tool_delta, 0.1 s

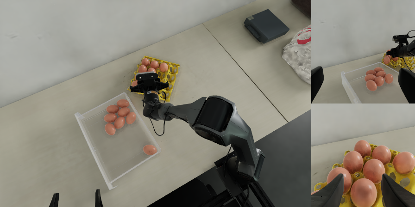R -43 664 407, -13 42 90, 99 2 14, 48. L -216 508 -57, -8 2 100, 99 11 8, 99. Camera 755, -1 92 39, 100 1 0

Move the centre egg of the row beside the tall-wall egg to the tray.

R498468454540491469499 L500500500500500500500
